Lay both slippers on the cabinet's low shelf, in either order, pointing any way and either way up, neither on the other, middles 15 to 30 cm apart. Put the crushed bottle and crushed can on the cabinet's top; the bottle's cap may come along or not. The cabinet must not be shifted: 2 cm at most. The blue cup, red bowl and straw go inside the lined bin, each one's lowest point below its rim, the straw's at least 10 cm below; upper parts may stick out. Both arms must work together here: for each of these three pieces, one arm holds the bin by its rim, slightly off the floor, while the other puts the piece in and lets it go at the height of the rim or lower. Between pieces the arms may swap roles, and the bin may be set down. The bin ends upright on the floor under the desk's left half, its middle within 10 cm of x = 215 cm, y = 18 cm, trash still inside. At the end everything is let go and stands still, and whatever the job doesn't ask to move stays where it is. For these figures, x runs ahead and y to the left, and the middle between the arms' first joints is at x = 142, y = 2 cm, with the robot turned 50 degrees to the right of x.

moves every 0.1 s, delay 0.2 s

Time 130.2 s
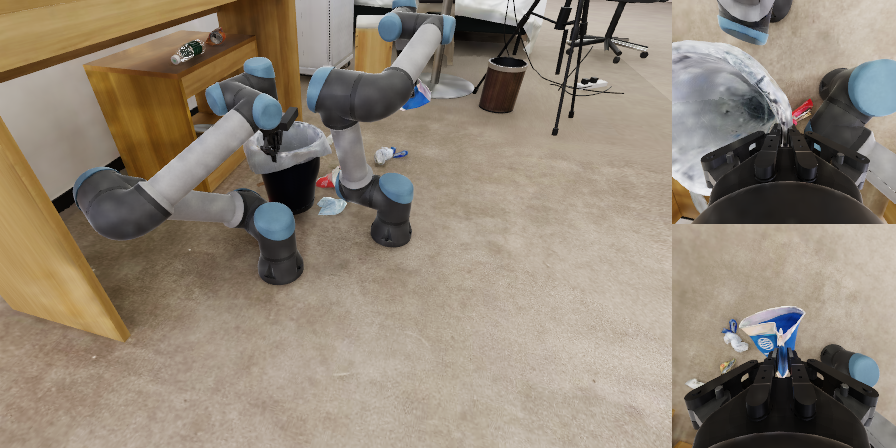C539 R572618589520598497514495401013 L455643512503599513473513404007

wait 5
R494500500500499501490
R480500504501497503490
R458500507502494506490
R434498509502491509490
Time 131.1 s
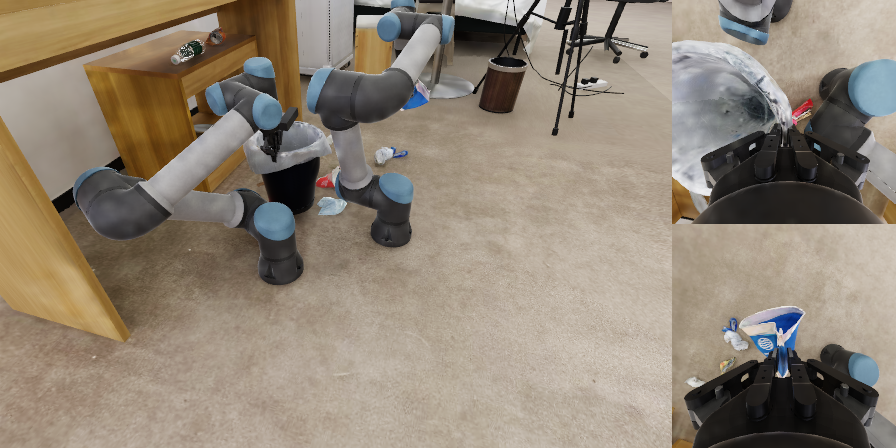C539 R569618589518598498515495401013 L455643512503599513473513404007

R415497505501488512490
R400495497500486514490
R390493485498484515490
R385491471496484515490
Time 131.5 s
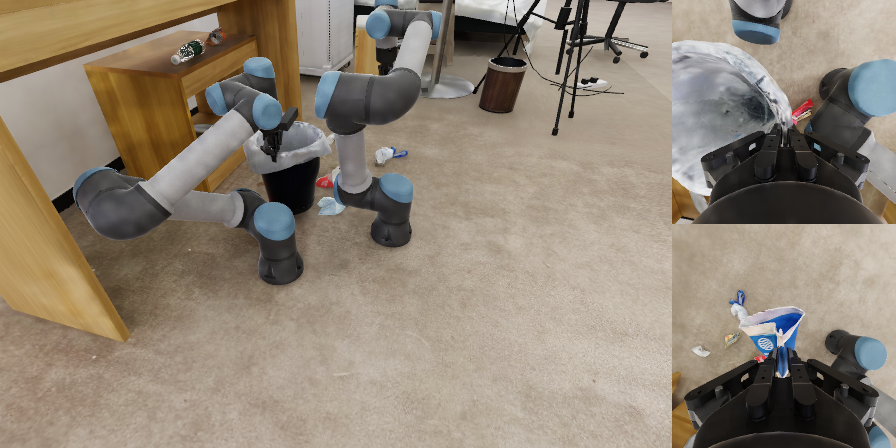C539 R541618590505600501529499404013 L455643512503599513473513404007

R385489456494484515490
R392488443492484515490
R402486433490484513490
R416485429490486511490
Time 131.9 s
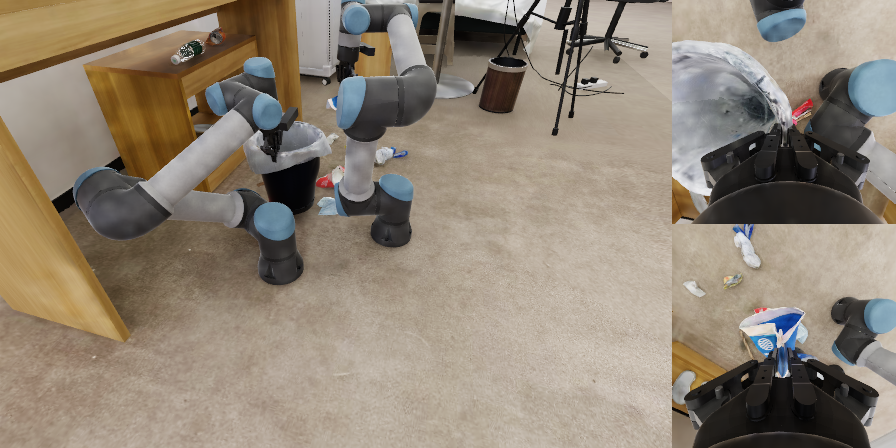C539 R496614572485598490550499414013 L455643512503599513473513404007

R431485429490488509490
R447487437491490507490
R463489449492492505490
R478493468495495503490
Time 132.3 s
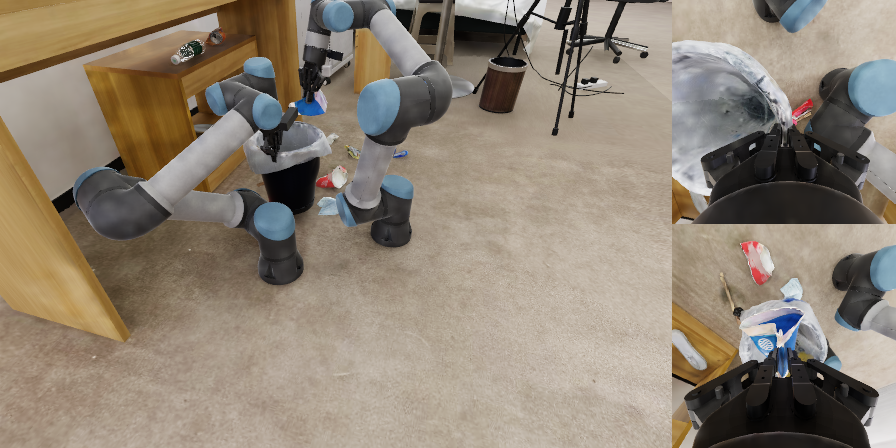C539 R472609547477594475563495422013 L455643512503599513473513404007

R491496486498498501490
R497498498
R499498501
R499499501
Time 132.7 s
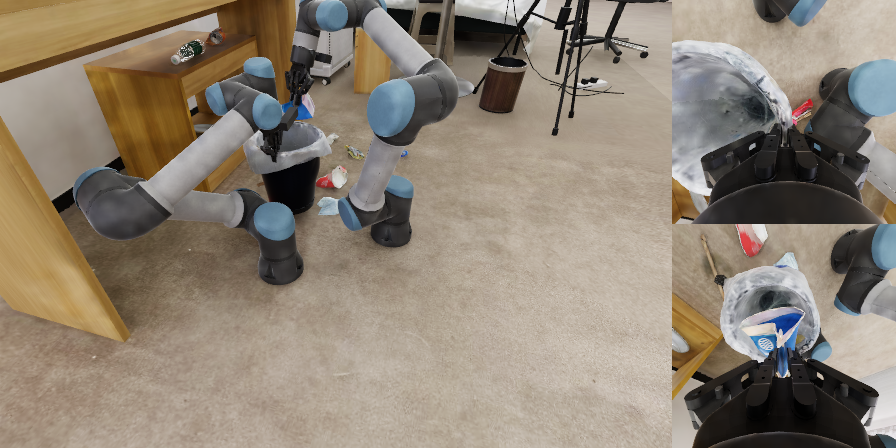C539 R469608541477593472565494425013 L455643512503599513473513404007

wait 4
R494519505499498499490
R483565510496494494490
R477608508493491490490
R482603500494491490490
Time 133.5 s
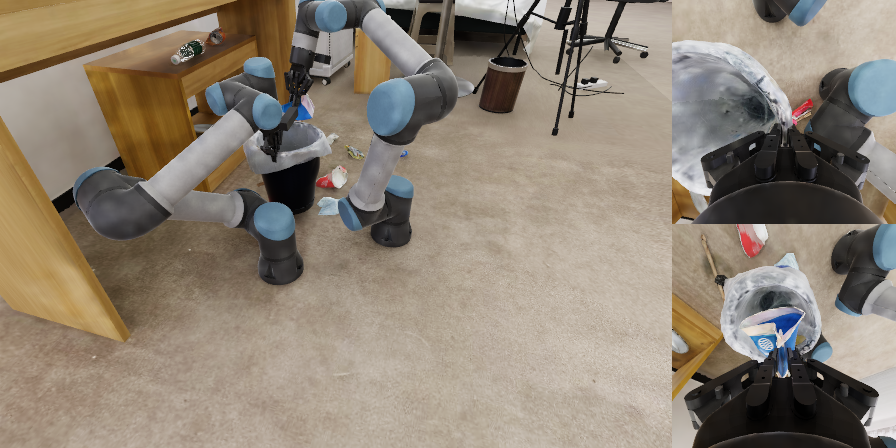C539 R465621543482593469568489428013 L455643512503599513473513404007

R492557497497495495490
R498516498
hold
hold
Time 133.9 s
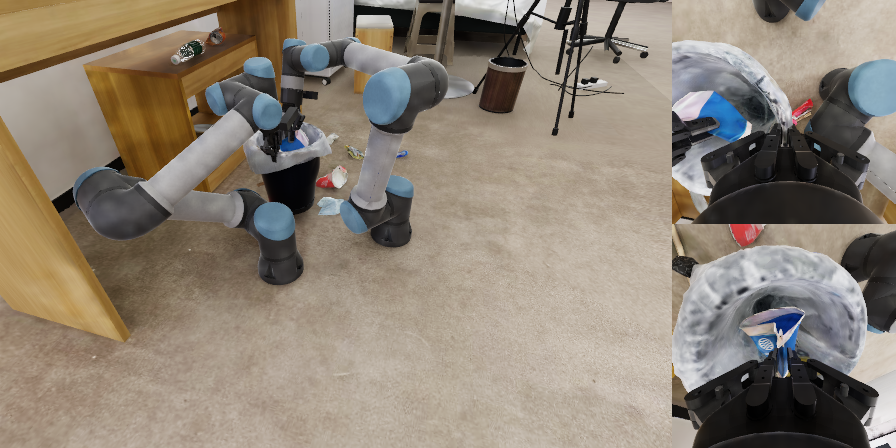C539 R462641543490593464571482432013 L455643512503599513473513404007

hold
R501501500499500499536
R501501500499500499536
R500501500500500500536
R500500501501500500525
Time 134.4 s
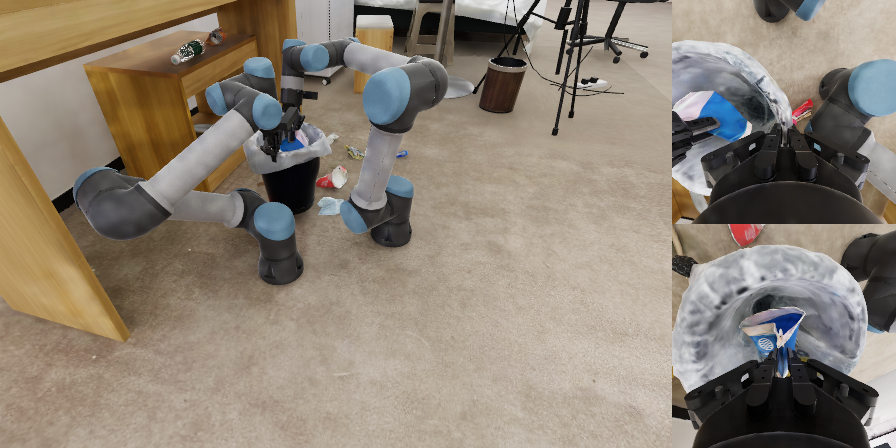C539 R462641543490593463571481433024 L455643512503599513473513404007

R500500501500500500513
hold
hold
hold
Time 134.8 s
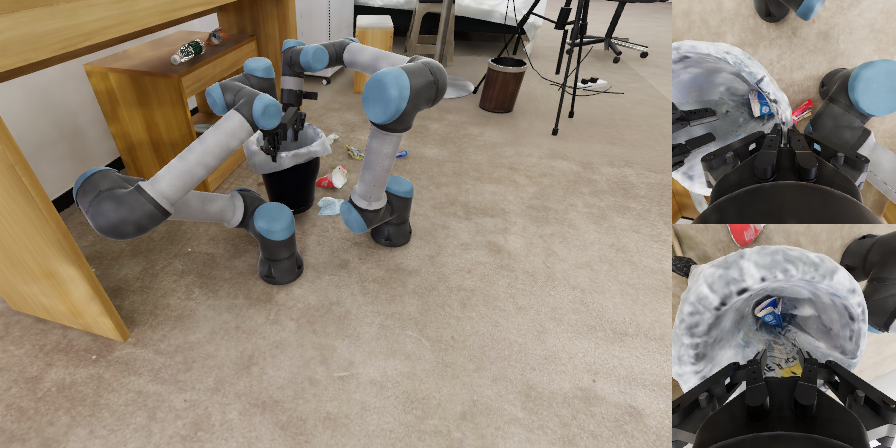C539 R462642543491593463571481433049 L455643512503599513473513404007

hold
hold
hold
hold
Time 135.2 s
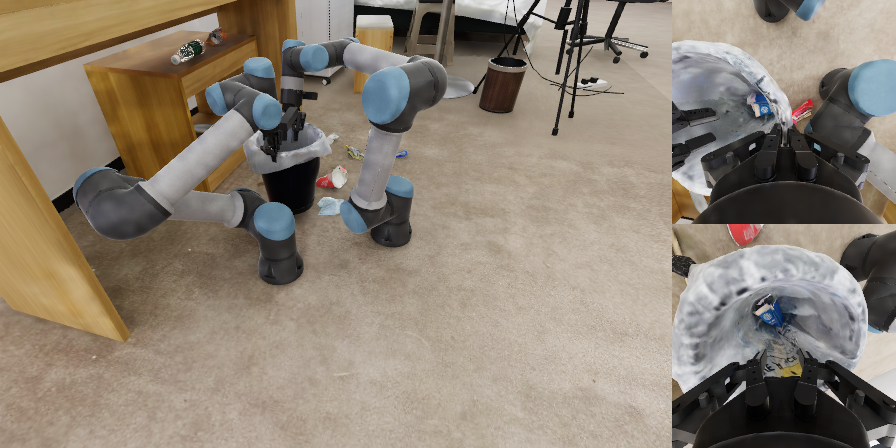C539 R462642543491593463571481433049 L455643512503599513473513404007

R501476502
R501452504
R501435505501500500536
R501436505501500500536
R501460504500500500534
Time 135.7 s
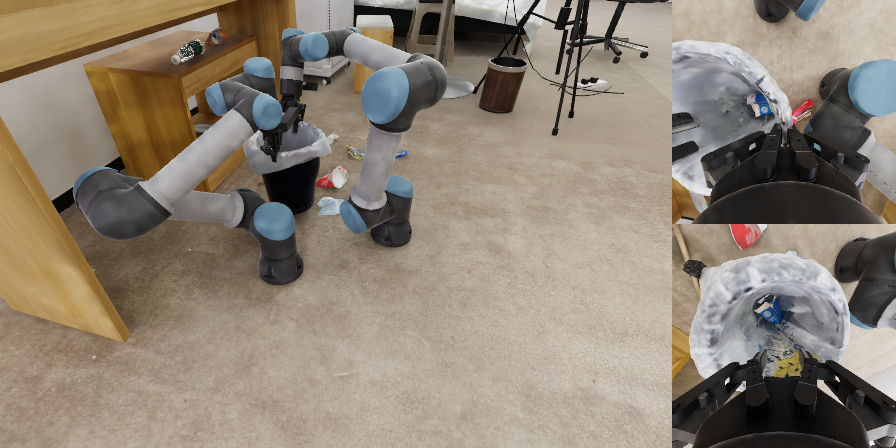C539 R462628544490593464571481433051 L455643512503599513473513404007

R501483502500500500522
R500501501500500500510
hold
hold
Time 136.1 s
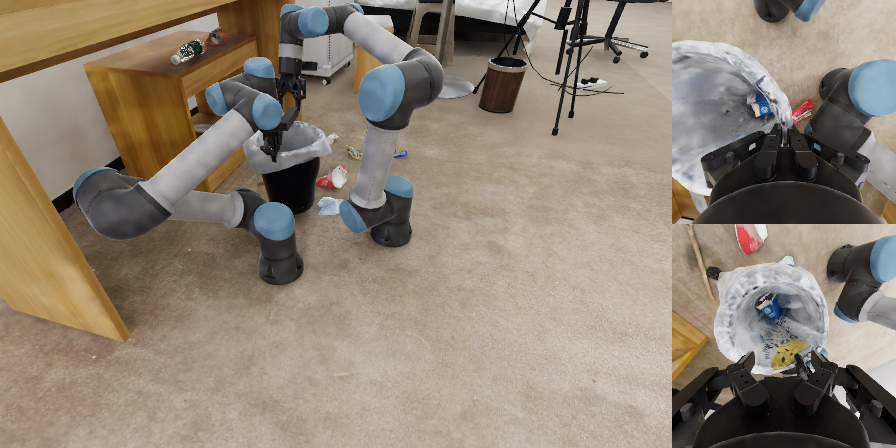C539 R462618545490593464571482432085 L455643512503599513473513404007

hold
R498510522499503501500
R499530571499510505500
R507549615499515508500
R514547608500514507500
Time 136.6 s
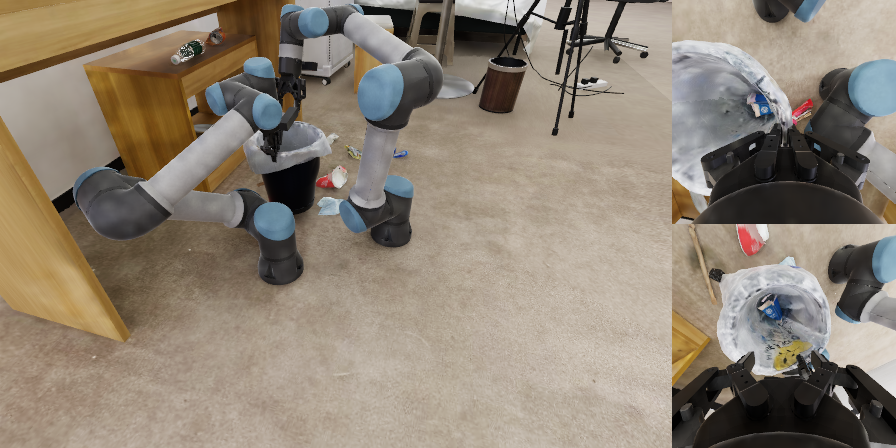C539 R461621553487592464569482430085 L455643512503599513473513404007

R511527558500508503500
R504509515
R500502499
hold
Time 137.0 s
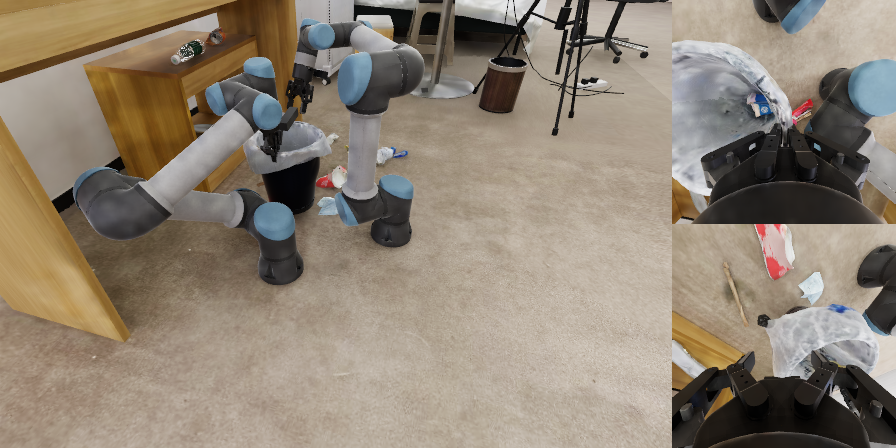C539 R465632581477591467560487421085 L455643512503599513473513404007

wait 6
R498507507500500501500
R493527526500499503500
R487555551500499505500
R484584571500498506500
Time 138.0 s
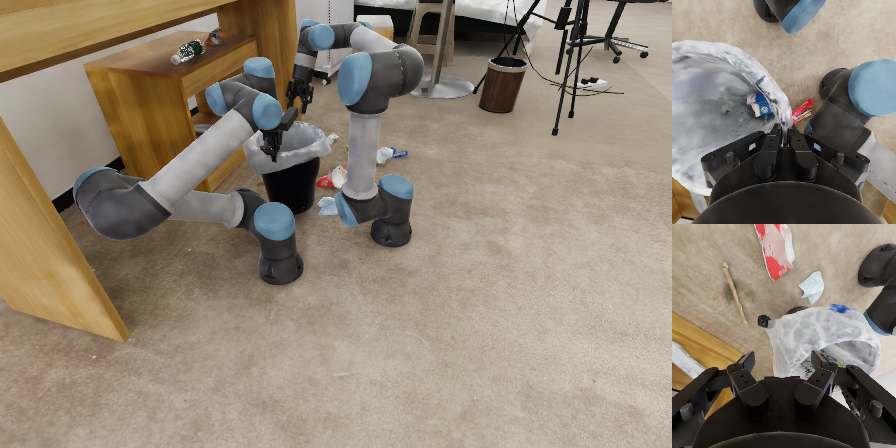C539 R464635583476591467561487421085 L455643512503599513473513404007

R486605579501498507500
R491618576501498508500
R497620564501498508500
R502611549501499508500
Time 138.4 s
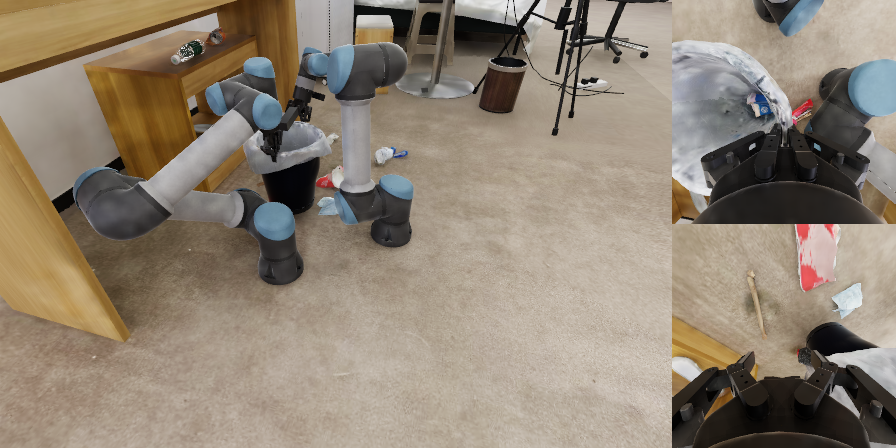C539 R458670610469589467564493423085 L455643512503599513473513404007

R504591534501499506500
R504559519501500504500
R502528508
R502508502
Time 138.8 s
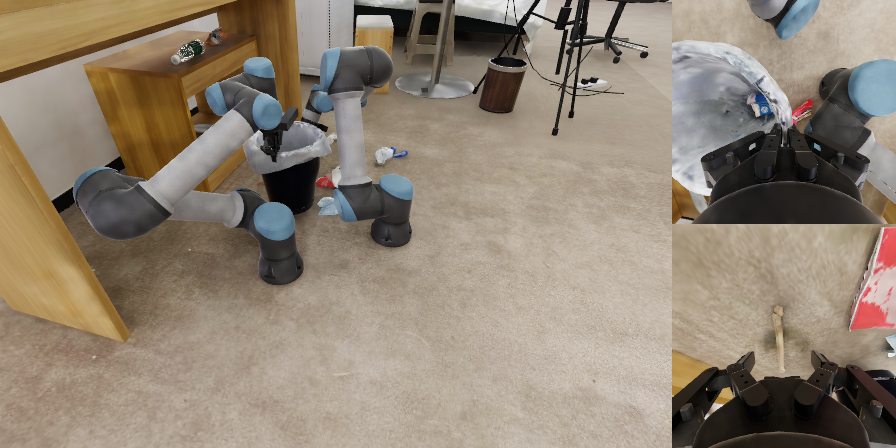C539 R458705624462587467565500424085 L455643512503599513473513404007

hold
hold
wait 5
R500501500500499500465
R499501501500499500465
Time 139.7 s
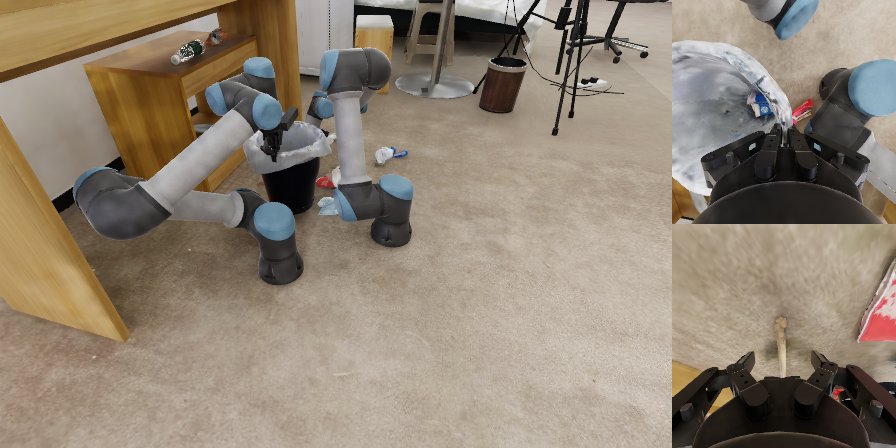C539 R459706625462587467565500424084 L455643512503599513473513404007

R499502501500499500467
R499502502500500500482
R499502502
R499502502501499500500
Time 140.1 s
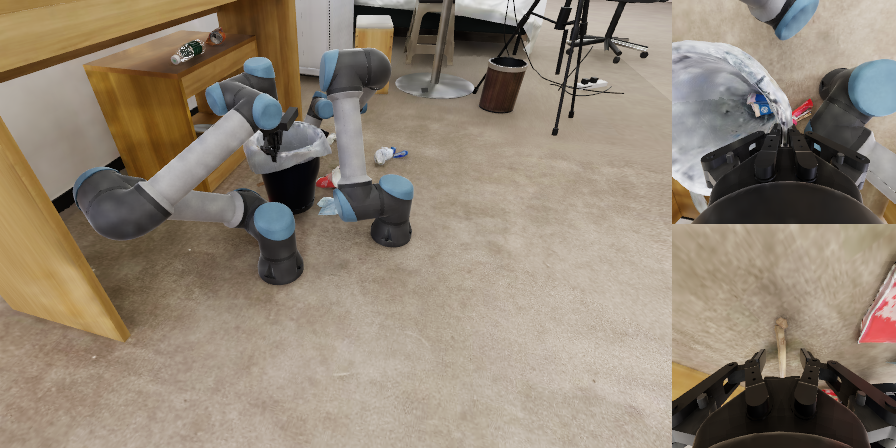C539 R459707625462586467565500424050 L455643512503599513473513404007

R498501502
R498501502
R498502502
R498501502
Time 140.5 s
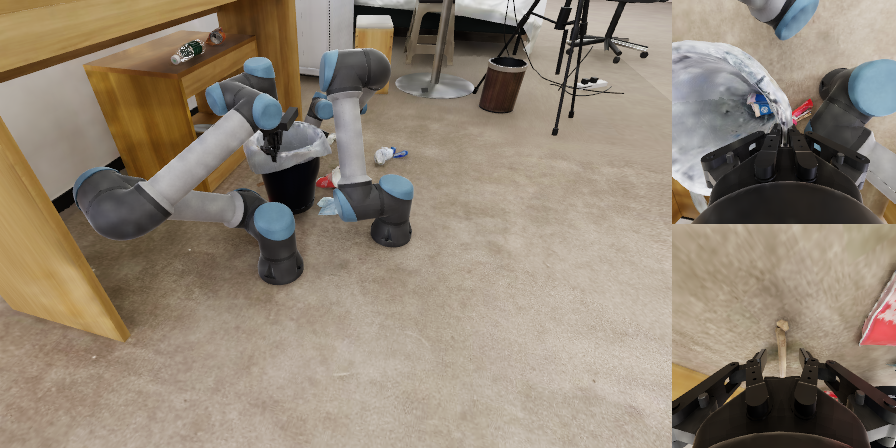C539 R459708625462587467566500425050 L455643512503599513473513404007

R498501501
R498501500
R497502500
R497502499
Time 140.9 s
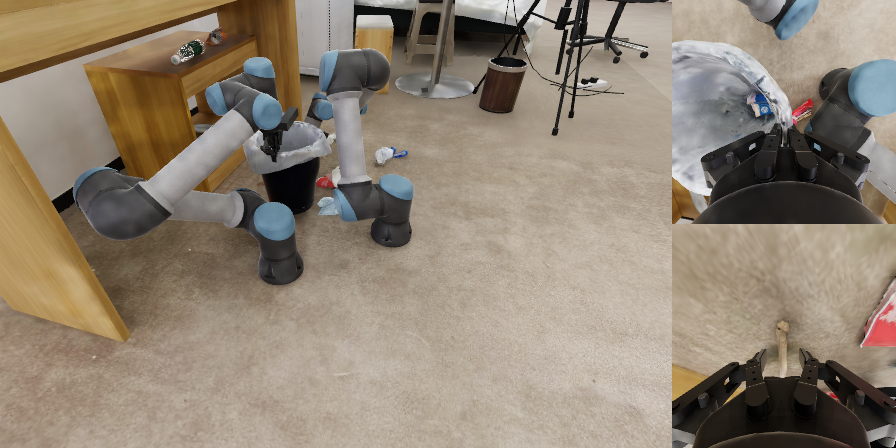C539 R459709625462587467566500425050 L455643512503599513473513404007

R497502498
R497502498
R497502498
R497503498
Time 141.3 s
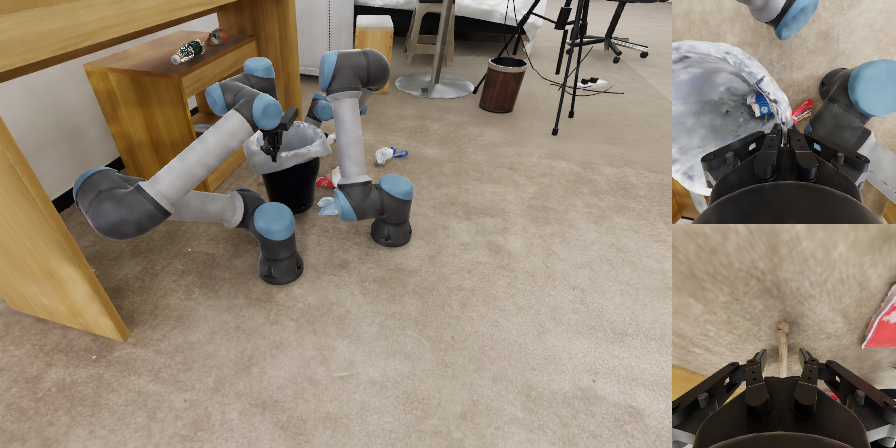C539 R458709625462587467566500425050 L455643512503599513473513404007

R497503497
R497503497
R497502497
R497503497
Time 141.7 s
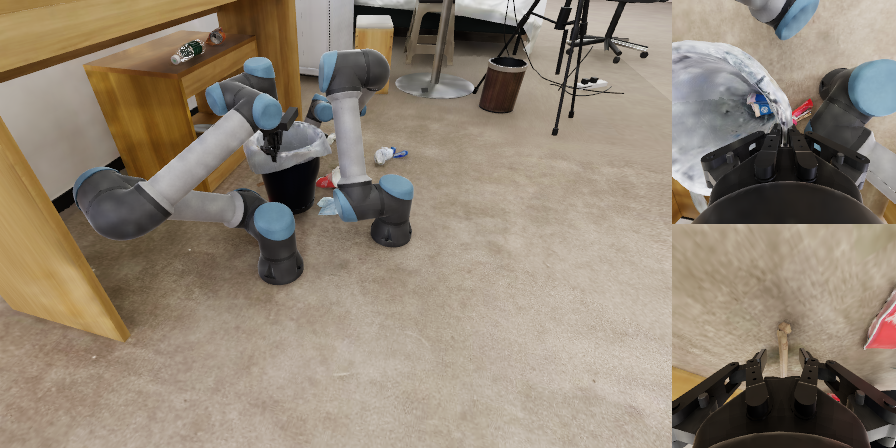C539 R458710625462587468566501425050 L455643512503599513473513404007

R497503497
R497503497
R497503497
R496503497
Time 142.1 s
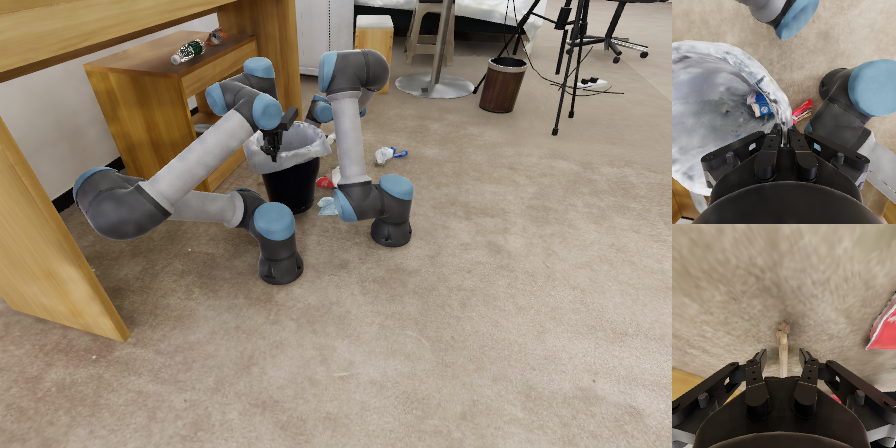C539 R458711625462587468566501425050 L455643512503599513473513404007

R496503497
R497503497
R497502497
R497502497
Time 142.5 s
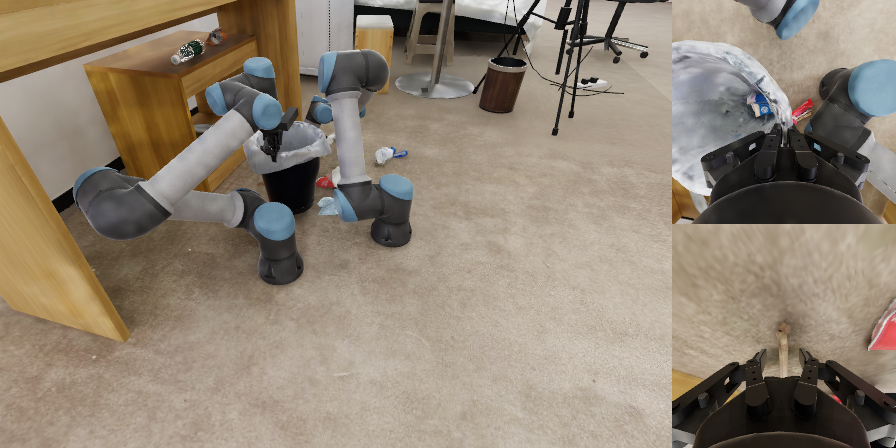C539 R457712625462587468566500425050 L455643512503599513473513404007

R497503497
R497503497
R497503497
R497503497
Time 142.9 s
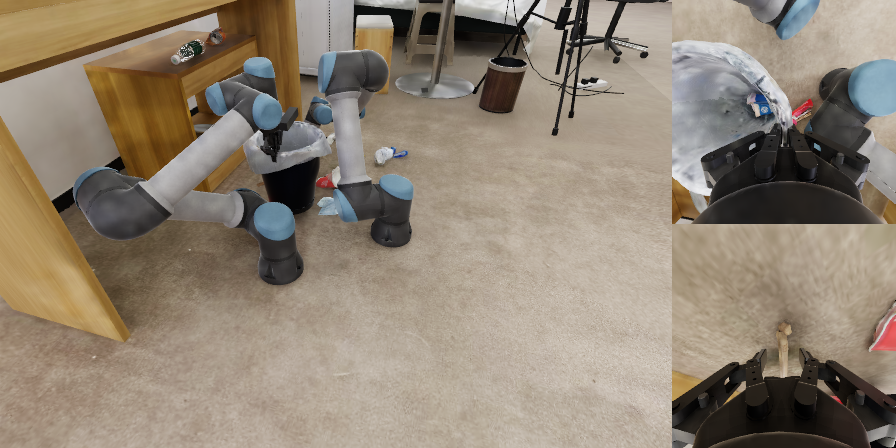C539 R457713624462587468566500425050 L455643512503599513473513404007

R497503497
R497503497
R497503497
R497503497
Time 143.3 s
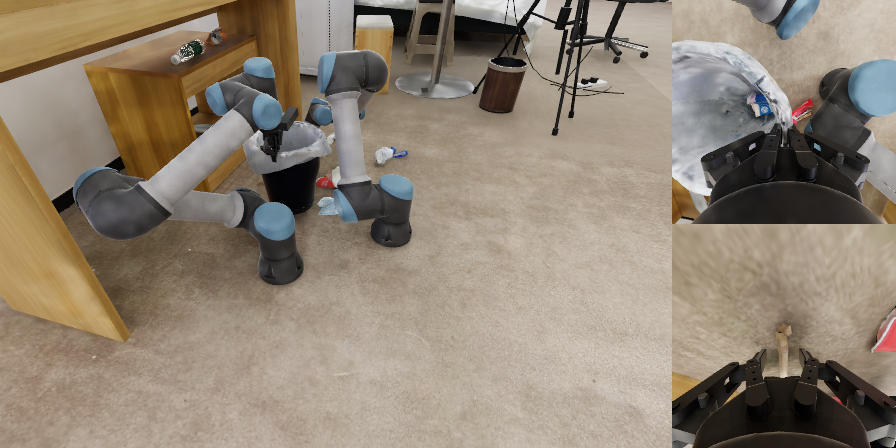C539 R456714624462587468566501425050 L455643512503599513473513404007

R496503497
R496502497
R497503497
R498503497
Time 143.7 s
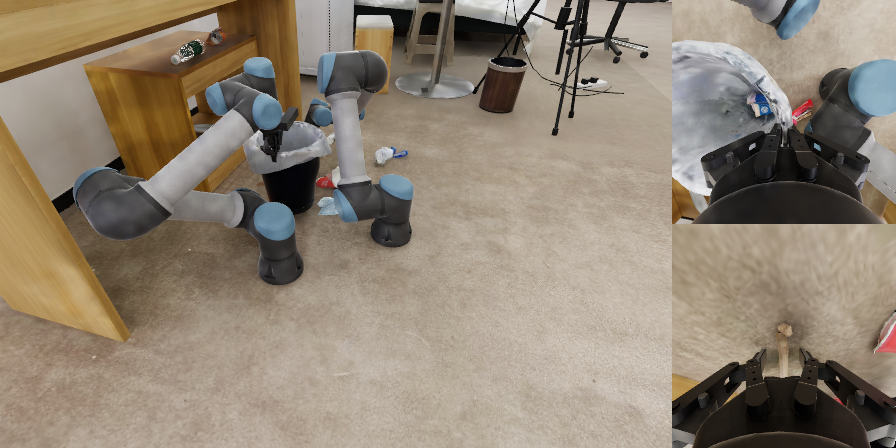C539 R456714624462587468566500425050 L455643512503599513473513404007

R498503498
R498502498
R498502498
R498502498
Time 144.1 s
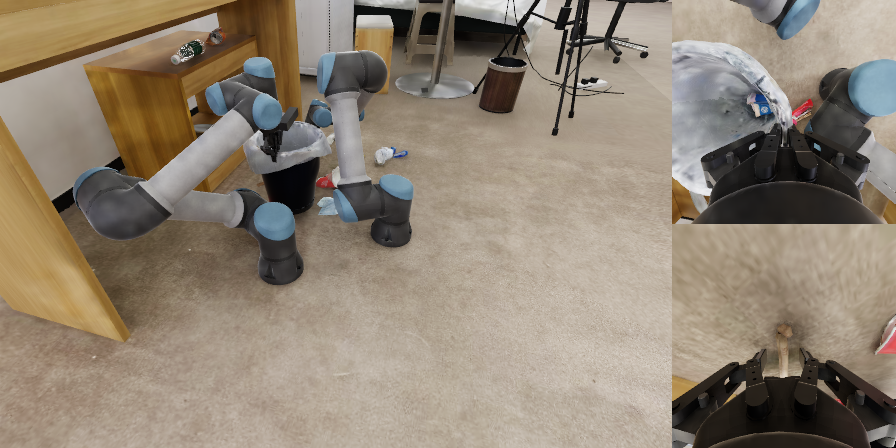C539 R456715623462587467566500425050 L455643512503599513473513404007

R498503498
R498503498
R498503498
R498503498
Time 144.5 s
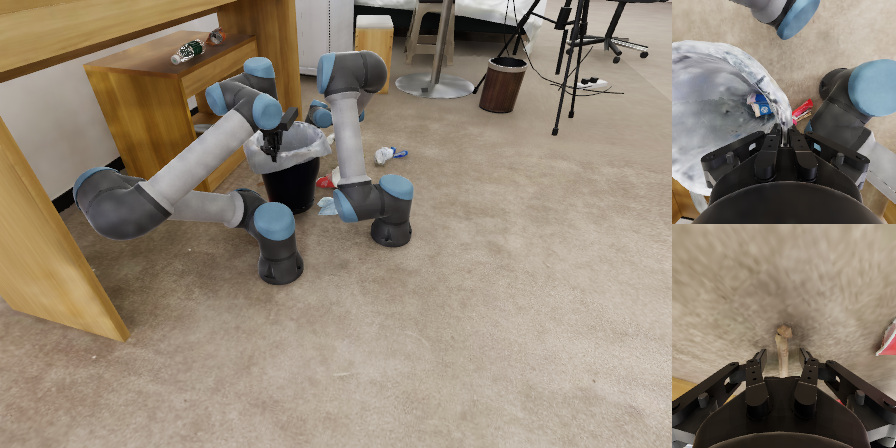C539 R456716623462587468566500425050 L455643512503599513473513404007

R498503498
R498503498
R498503498
R500500500
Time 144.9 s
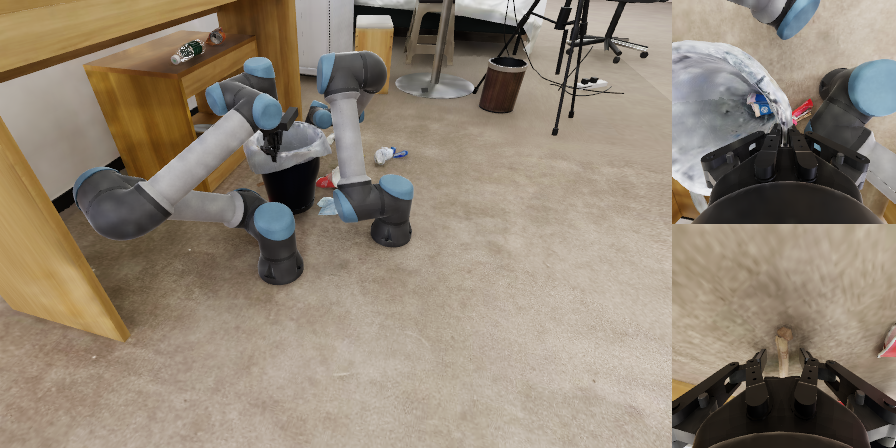C539 R456717624462587468566501425050 L455643512503599513473513404007

hold
R500499500
hold
hold
R498498499500500500493
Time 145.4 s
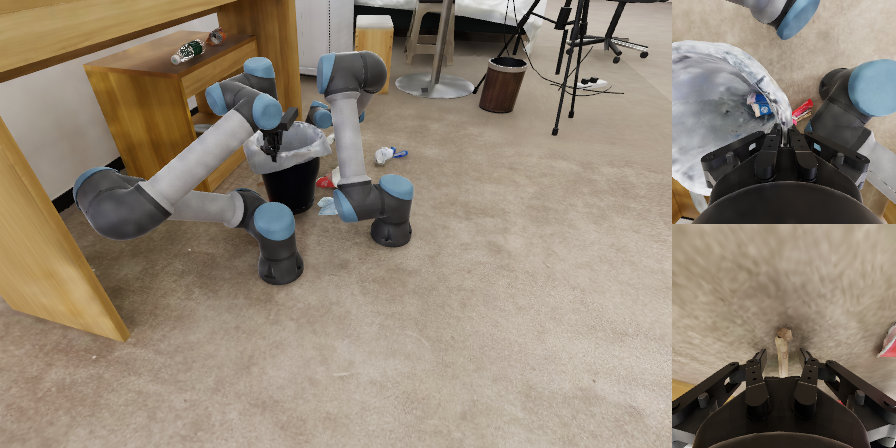C539 R456717623462587467566500425050 L455643512503599513473513404007

R497496498500499500493
R497496498500499500486
R498495499501499500493
R498496500501499500486
R499496500501500500493
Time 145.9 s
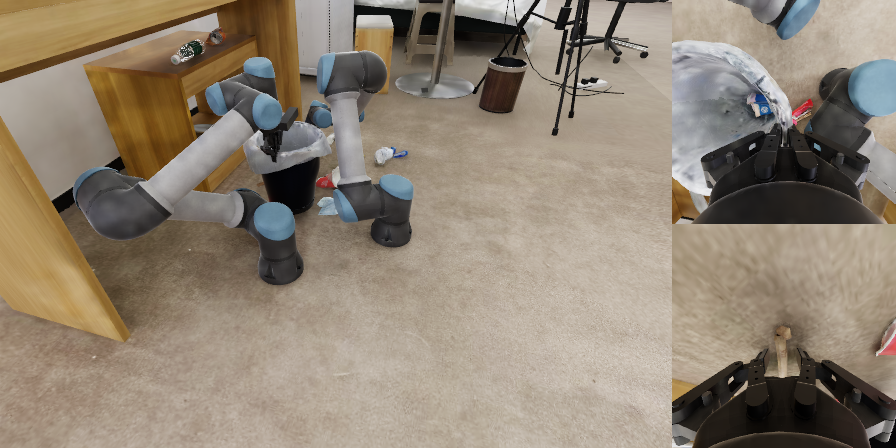C539 R456716623462586467566500425036 L455643512503599513473513404007

R499497500500500500485
R499497500500500500493
R499496500500500500486
R499497500501500500493
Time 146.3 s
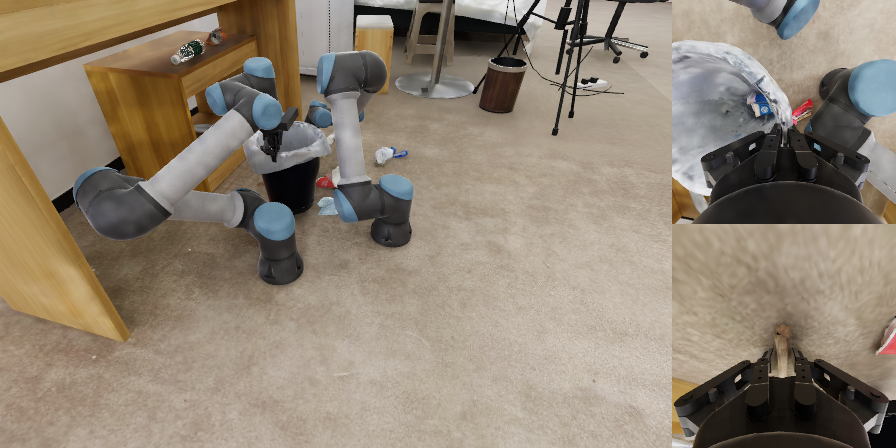C539 R456716623463587467566500425021 L455643512503599513473513404007

R499497501501500500494
R499497501
R499497500
R499497500
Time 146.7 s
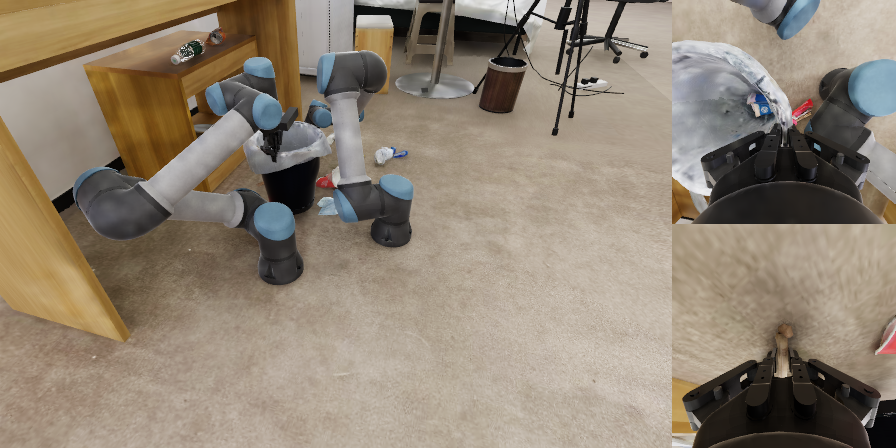C539 R456716623463587467566500425016 L455643512503599513473513404007

R499497500
R499497500
R499497500
R499498500
R499499500500500500484
R499499500500500500484
R500499500500500500484
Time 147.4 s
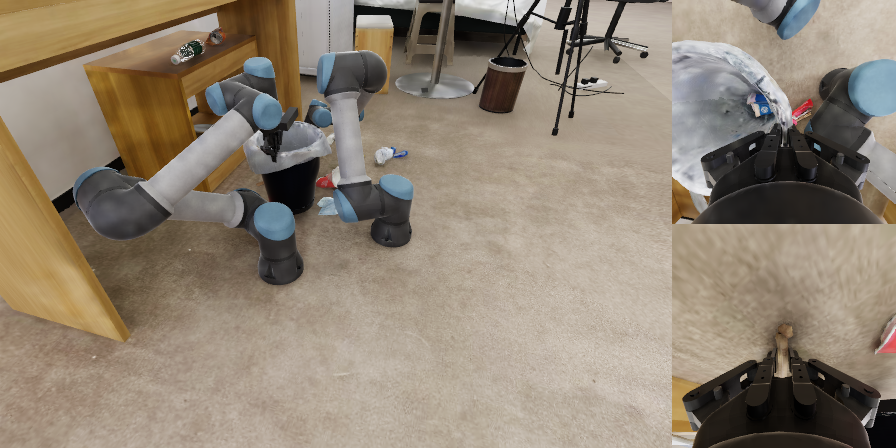C539 R456715623463587467566500425016 L455643512503599513473513404007

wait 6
R500482501
R500463500
R500449501
R500449501
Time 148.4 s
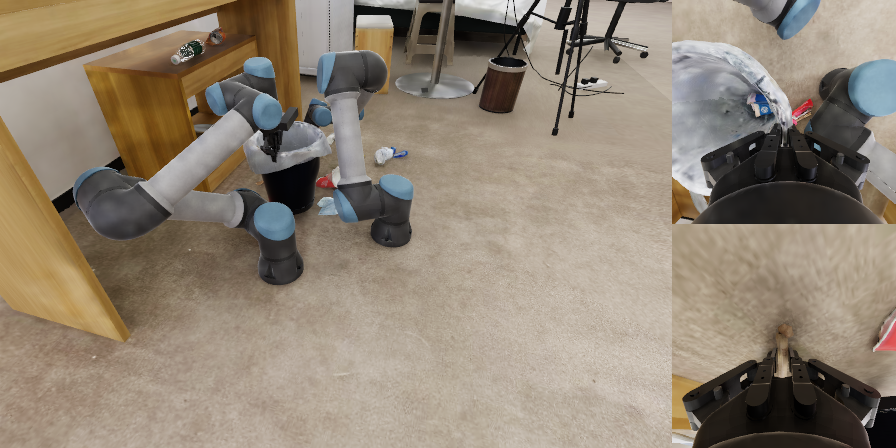C539 R456710623463587467566500425016 L455643512503599513473513404007

R499468501
R500486501
hold
hold
